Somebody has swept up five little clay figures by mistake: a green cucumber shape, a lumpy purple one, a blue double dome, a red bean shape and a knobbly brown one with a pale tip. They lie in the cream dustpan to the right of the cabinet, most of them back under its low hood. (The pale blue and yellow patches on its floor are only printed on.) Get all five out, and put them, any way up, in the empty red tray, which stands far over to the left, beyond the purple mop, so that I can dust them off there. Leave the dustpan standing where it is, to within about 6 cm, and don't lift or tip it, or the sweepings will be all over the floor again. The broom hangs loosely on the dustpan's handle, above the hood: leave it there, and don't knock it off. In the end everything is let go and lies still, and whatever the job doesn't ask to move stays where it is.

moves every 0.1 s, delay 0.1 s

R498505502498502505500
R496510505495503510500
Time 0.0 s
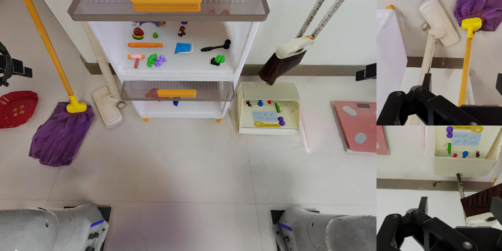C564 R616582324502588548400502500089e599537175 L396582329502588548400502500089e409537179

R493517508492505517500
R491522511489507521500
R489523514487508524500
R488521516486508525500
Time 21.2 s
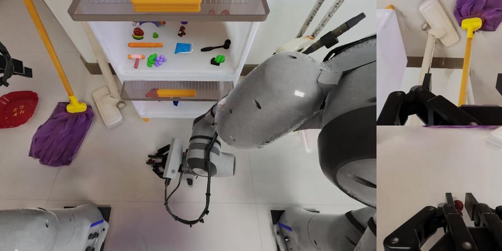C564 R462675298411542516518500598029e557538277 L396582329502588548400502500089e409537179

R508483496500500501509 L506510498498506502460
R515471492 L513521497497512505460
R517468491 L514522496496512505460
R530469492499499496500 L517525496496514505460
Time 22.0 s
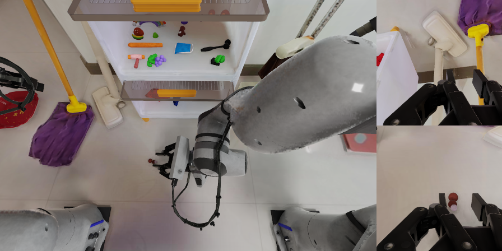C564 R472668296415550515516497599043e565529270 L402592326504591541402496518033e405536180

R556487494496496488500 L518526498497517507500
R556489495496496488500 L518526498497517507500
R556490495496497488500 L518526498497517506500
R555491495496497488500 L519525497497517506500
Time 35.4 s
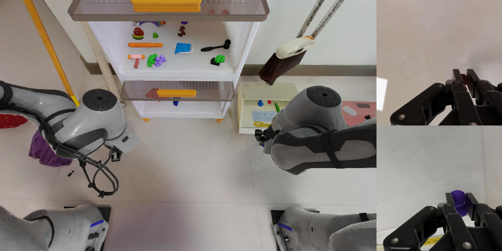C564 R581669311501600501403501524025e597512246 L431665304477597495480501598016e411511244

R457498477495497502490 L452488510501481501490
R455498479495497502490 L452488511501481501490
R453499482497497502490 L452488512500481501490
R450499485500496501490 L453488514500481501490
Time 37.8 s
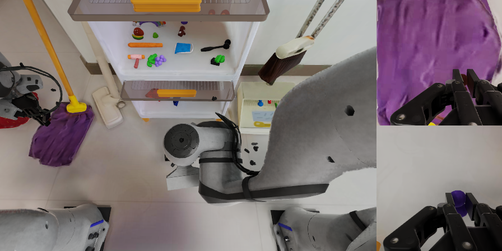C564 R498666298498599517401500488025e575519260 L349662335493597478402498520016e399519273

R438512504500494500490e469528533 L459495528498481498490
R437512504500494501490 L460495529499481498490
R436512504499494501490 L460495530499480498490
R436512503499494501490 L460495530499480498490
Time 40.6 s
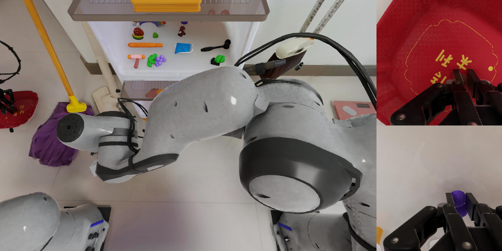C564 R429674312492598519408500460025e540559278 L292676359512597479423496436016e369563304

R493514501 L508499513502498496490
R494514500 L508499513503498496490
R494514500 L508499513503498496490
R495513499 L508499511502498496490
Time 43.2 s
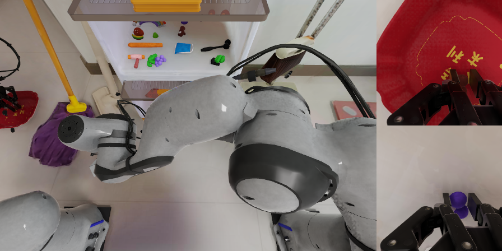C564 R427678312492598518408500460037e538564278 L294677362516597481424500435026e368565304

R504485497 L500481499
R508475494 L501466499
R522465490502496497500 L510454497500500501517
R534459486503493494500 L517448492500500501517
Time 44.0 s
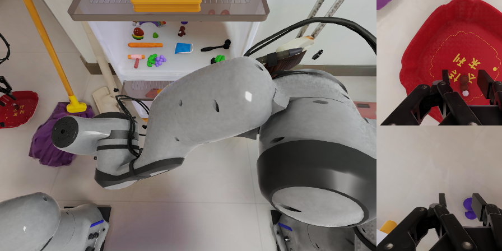C564 R439669308501598521414511451044e544551275 L300662362518597482425502434046e372554301

R547489495506484487500 L541496476499501503500
R540490496506486489500 L535497478500501504500
R541489497506485489500 L537496477500500504500
R543488498506484488500 L539495477500500504500
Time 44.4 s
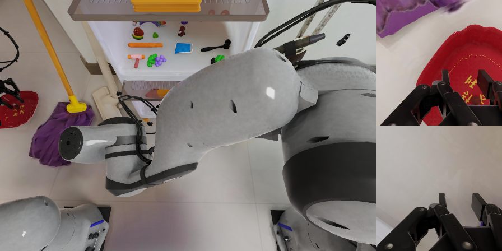C564 R453668306510596526423524441044e547544273 L311662358519596481424502435046e379546298

R537488499506485489500 L534495478500500504500
R539487500505485489500 L534495478501500504500
R541487500504485489500 L533495478501500504500
R543487501503485489500 L533495478501501503500
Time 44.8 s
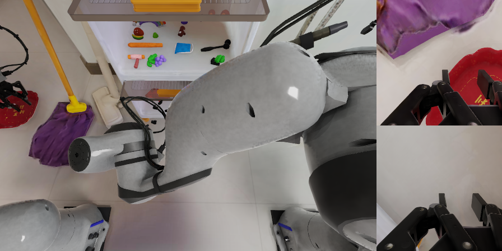C564 R465668305519593531435535432044e551539270 L321662355519596481425502434046e384539295

R545487502503484488500 L534494478501501503500
R546487502503484488500 L535494479501501504500
R545487502502484488500 L534495480501500504500
R545488503502484488500 L535495480501500504500
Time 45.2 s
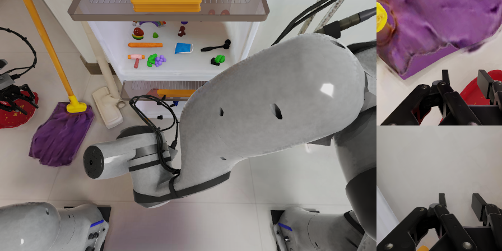C564 R479667305527590535450544425044e555534269 L331662351519596481424502435046e389533291

R545488504502484488500e518479485 L534495480501500504500
R544488505503484488500e518480484 L533495479501500504500
R544488506503484488500 L533495479501501504500
R544487507503483488500 L534495480502501503500
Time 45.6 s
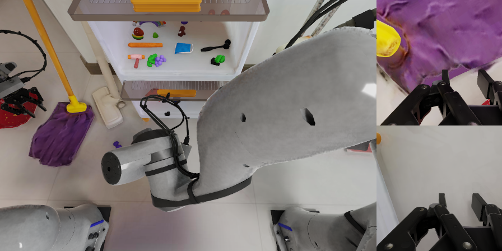C564 R495667305534586538467549419044e559530266 L341662347518596480425501434046e393529287

R542487507503483488500 L534495481502501503500
R543487507503483488500 L534495481502500503500
R543488508503483488500 L534495481502500504500
R542488508503484489500 L533495481502500504500
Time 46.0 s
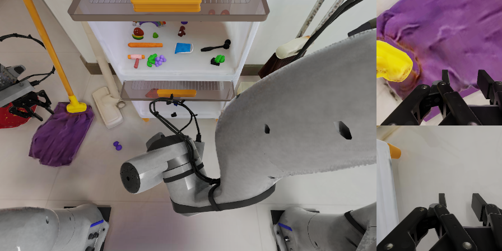C564 R509666306541580544486553416044e563526263 L351662343518596480425501434046e396525282

R542488508503484489500 L534495482502500503500
R542488509502483489500 L535495482502501503500
R541488509502483488500 L534495483503501503500
R540488509502483488500 L535496483503501503500
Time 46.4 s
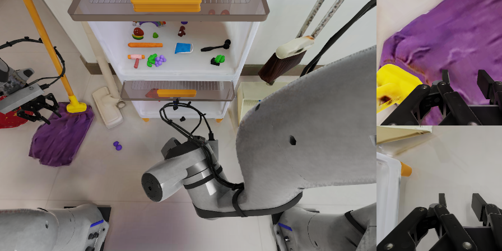C564 R525666307545574550505554416044e567523260 L360662338518596479425500434046e399521277

R540489510502483488500 L536496484503500503500
R538489510502483489500 L535496484503500503500
R538490512502483489500 L536496484503500502500
R538490513502483489500 L536496484503501502500
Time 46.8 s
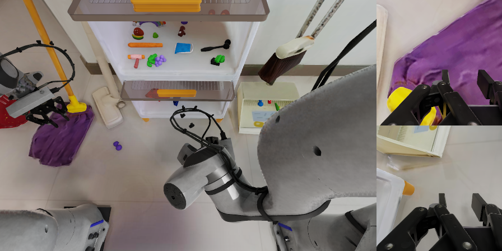C564 R540665308547567557524552418044e571520257 L370662335518596479425499434046e401518272

R536490514502483489500 L535496485503501502500
R536491516502483489500 L535496485504501503500
R536491518502483488500 L535496485504500503500
R534491518502484489500 L535496485504500502500
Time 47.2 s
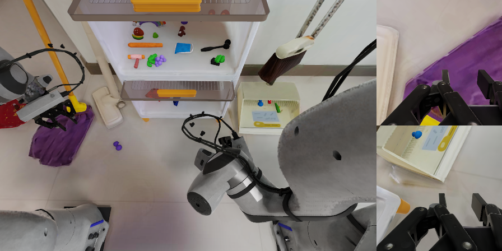C564 R554665311548560564542548423044e574518256 L380662331517596478425499434046e403516267

R533492520501484488500 L536496485503500502500
R532493521500483488500 L536496485503501502500
R529494521499484489500 L534497486504501502500
R530495523498484489500 L535497486504501502500
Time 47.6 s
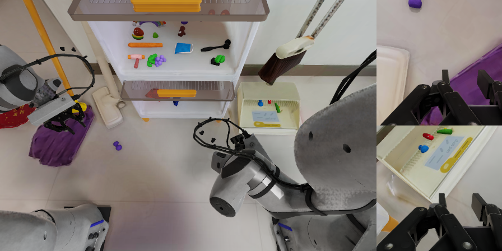C564 R568665315547554570559540430044e577517256 L390662327517596478425499434046e404514262

R530495525498483488500 L536498486504500502500
R528495525498484489500 L534498487504500502500
R529495526498484488500 L535499487504500502500
R529496528499484488500 L536500487504500501500
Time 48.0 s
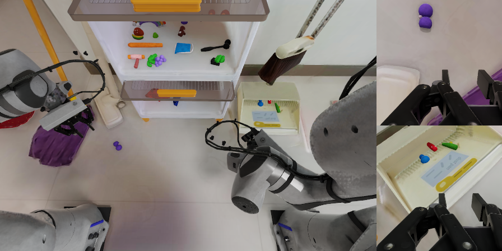C564 R580665321544550575573530438044e580517258 L400663323516596478425498434046e405513258

R527496528499484489500 L535500487504500501500
R527498530498485488500 L536502488504500501500
R528500531498484488500 L538504488504499500500
R526501531498485488500 L537505489504499500500
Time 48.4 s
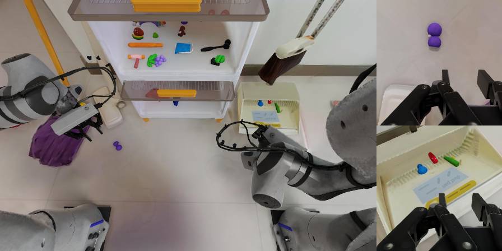C564 R591664327539546580584518449044e584517262 L409664319515596478424497435046e407512255

R526505533498485488500 L538507489504499500500
R525508534497485487500 L538509489504499500500
R520510533497486488500 L534509490504499500500
R515512533498490492500 L523506493504499500500
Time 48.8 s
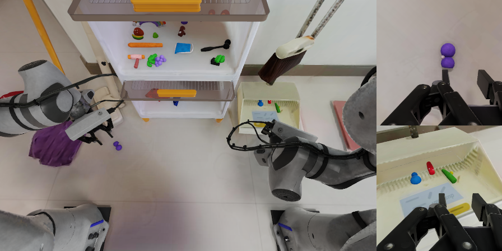C564 R602664335534543584592505460044e588518266 L420666316516596478424498435046e409512255

R508513533499493496500 L512504496503500501500
R503513532500495499500 L505502499503499501500
R500513529500496500500 L502501501503499501500
R499513526499497501500 L502501501503499501500
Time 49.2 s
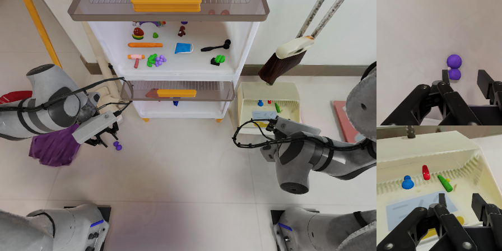C564 R607666341532542585594499465044e590520271 L424667314516596479424498435046e410512255

R498512523 L502501501503500501500
R498511522 L503501500
R498511521499497501500 L502500499
R498511520499498502500
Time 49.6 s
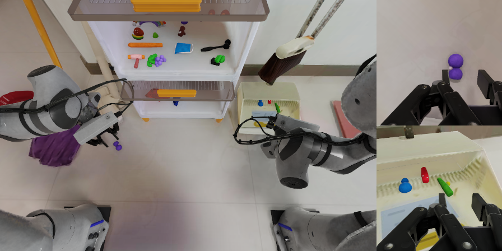C564 R609667344532541585594499465044e590522274 L424668315515597481424499435046e410512255

R497511519499498502500
R496509517499498502500 L499498500
R494509514499497502500 L499498500
R493508512499497502500
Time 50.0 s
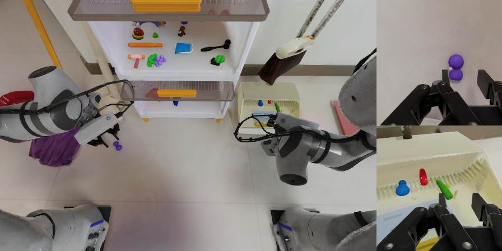C564 R610668346533541585594498465044e590523276 L424668315515597481424499435046e410512255

R493507511499497502500
R493506511499498503500
R493506512499498503500
R494506510499498503500
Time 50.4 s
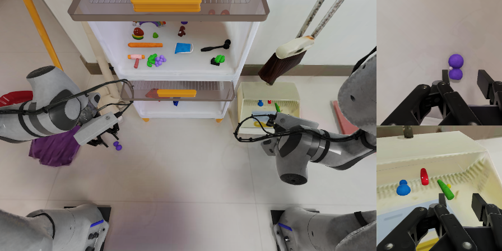C564 R610668347532541586594498466044e590523277 L424667315515597482425499434046e410512254

R495506506
R497505502
R497503500
R498501499
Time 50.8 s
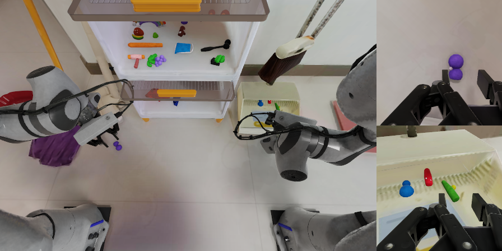C564 R609670350530542586595499467044e590524278 L424667315515597482425499434046e410512254

R498499499
R498499499
R499498499
R499498499
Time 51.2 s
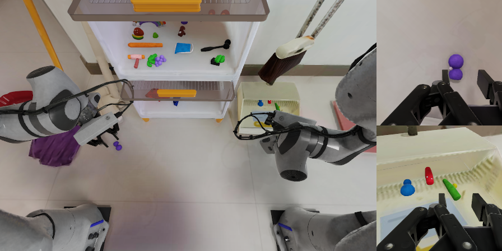C564 R609670350529543586595500467044e590524279 L424667315515597482425499434046e410512254

R500498499
R500498499
R501498499
R501498499
R501498499
R500498499
R500498499
R500498499
R500498499
R500498499
R503502508 L505508498
R505506515 L509514496
R506508519 L510517495
R507511522 L508520496
R508515521 L505521498
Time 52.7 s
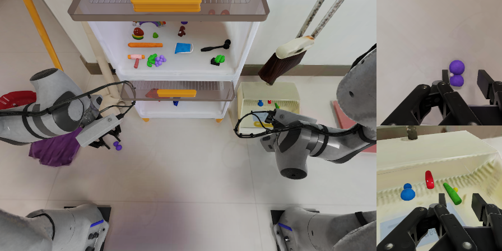C564 R609669352529542586594501467044e590524279 L426669313516597480424499435046e411513256

R507517519 L504520500
R507518517 L503518501
R506518516 L502516501
R506517515 L502514502
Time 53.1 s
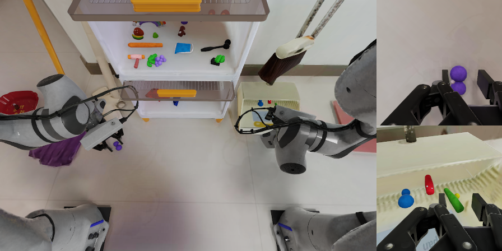C564 R611671356530541586594501467044e591526281 L427673312516597480424499435046e413514260

R506516514 L502514503
R506516514e490515516 L503514503
R505514511e490513514 L502511504
R503513509 L502509504
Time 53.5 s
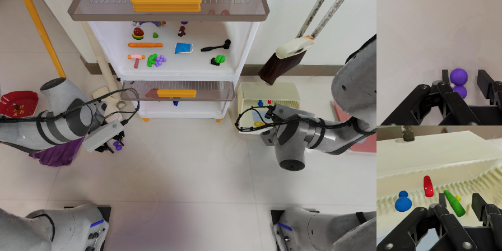C564 R612672359530542586594501467044e591528284 L427676311516597480424499435046e414514263

R500512507 L502507505
R499511506 L502505506
R499510505 L502505506
R499510505 L502504506
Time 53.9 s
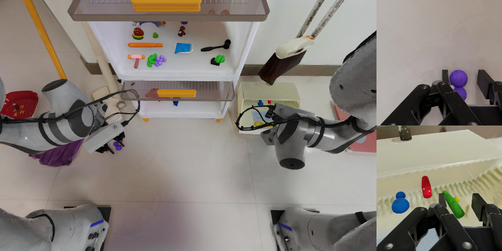C564 R613673359530542586594501467044e590529285 L427677311516597480424499435046e415515264

R499509505 L502504505
R499507504 L501503504
R499504502 L500502503
hold
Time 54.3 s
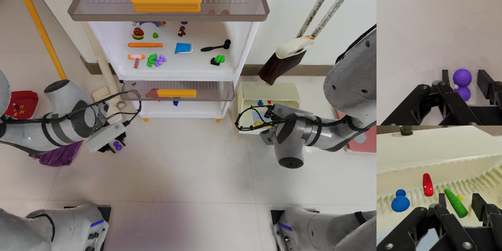C564 R612675361529542586595500467044e588530286 L428678312515597481424499435046e416515265

hold
R501498499
R501497499
R500497499
R500497499
R500497499
R500497499
R500497499
R500497499
R500498499
R500498499
R500498498
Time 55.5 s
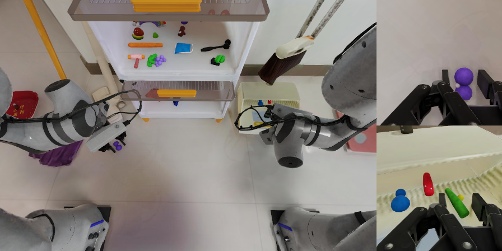C564 R612676361529543586595500467044e588531287 L428678312515597481424499435046e416515265

R500499498
R501499498
hold
hold
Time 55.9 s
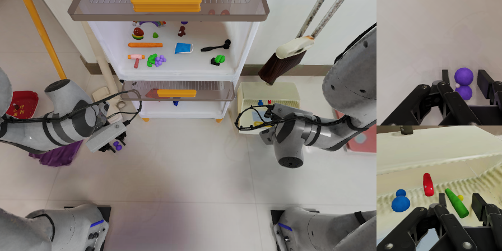C564 R612675361529543586595500467044e588530286 L428678312515597481424499435046e416515265

hold
hold
hold
R500500501500500499460 L499500499500499500460
R500500501500500499460 L499500499500499500460
